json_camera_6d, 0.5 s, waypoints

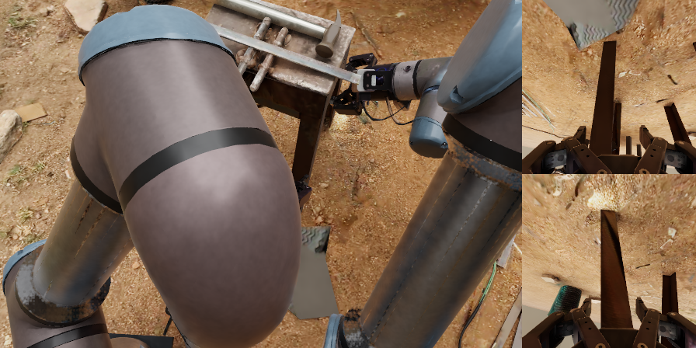R 159 -205 896, -72 -10 68, -33 92 -22, 70. L 54 -7 794, 47 -34 81, -85 -41 32, 82. Camera 529, -2 -40 -92
{"right": {"position": [0.159, -0.205, 0.896], "rotation": [0.607, 0.383, 0.696, -0.332, 0.918, -0.217], "gripper": 0.070}, "left": {"position": [0.054, -0.007, 0.794], "rotation": [-0.219, 0.848, 0.483, -0.854, -0.406, 0.325], "gripper": 0.082}}

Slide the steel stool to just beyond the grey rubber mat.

{"right": {"position": [0.164, -0.201, 0.902], "rotation": [0.568, 0.369, 0.736, -0.340, 0.919, -0.199], "gripper": 0.065}, "left": {"position": [-0.098, 0.000, 0.800], "rotation": [-0.573, 0.650, 0.499, -0.428, -0.757, 0.494], "gripper": 0.084}}
